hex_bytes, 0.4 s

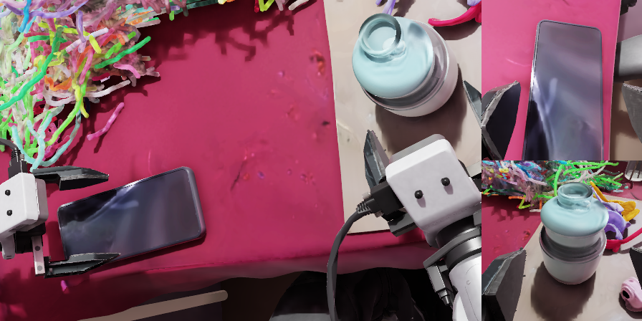R -132 619 79, -40 34 85, 91 0 42, 80. L -476 669 0, 71 70 10, 29 -15 -95, 80. Camera 721, -43 90 7, 90 43 0

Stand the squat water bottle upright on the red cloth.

7F77F28057FC7F480C0007DA7F383F79E7DD81F000
